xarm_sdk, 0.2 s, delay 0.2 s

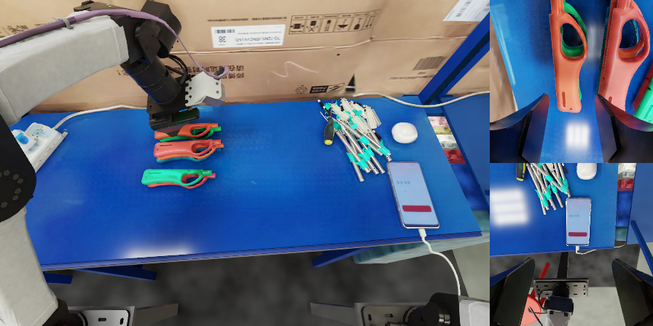R 274 -355 319, 49 -1 -87, -1 -100 1, 87. L 411 158 67, 6 -27 -96, -100 -7 -4, 51. Camera 58 5 557, 45 -1 -89, -1 -100 0
right.set_servo_cartesian([274.1, -354.7, 319.0, 179.4, -29.7, -0.2])
right.set_gripper_position(850)
left.set_servo_cartesian([410.6, 157.9, 67.2, -177.5, -15.8, -86.5])
left.set_gripper_position(501)

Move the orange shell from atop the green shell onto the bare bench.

left.set_servo_cartesian([413.9, 148.6, 55.2, -174.5, -17.2, -86.8])
left.set_gripper_position(494)
